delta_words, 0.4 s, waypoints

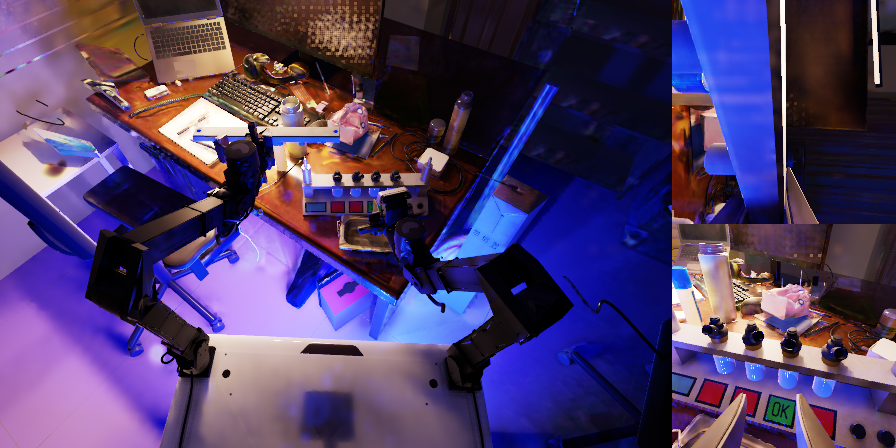R 111 710 546, -23 14 96, 97 -3 24, 36. L -168 579 652, 14 8 99, 3 -100 8, 17. Camera 839, -1 83 56, 100 1 0

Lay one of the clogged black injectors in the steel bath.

R left 47 up 4 away 17 tipaway 3 cw 5 tipleft 1 open 1 L left 53 up 24 near 2 tipaway 4 tipright 2 close 17
